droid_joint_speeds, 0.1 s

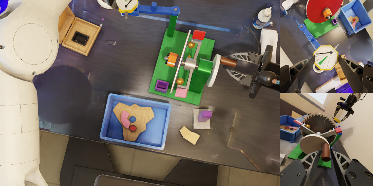R joints -42 -24 18 -77 37 -40 46, 454 -185 159, 27 90 -33, 87 -8 49, 30. L joints -16 -79 45 -39 -51 -17 -82, 553 121 234, -9 -15 -98, -84 54 0, 66. Camera 107 1 1068, 23 4 -97, 18 -98 0

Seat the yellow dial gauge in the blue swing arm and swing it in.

[0.00, 0.00, 0.00, 0.00, 0.00, 0.00, 0.00, 0.64, 0.12, -0.12, -0.01, 0.24, 0.02, -0.23, -0.11, 0.69]
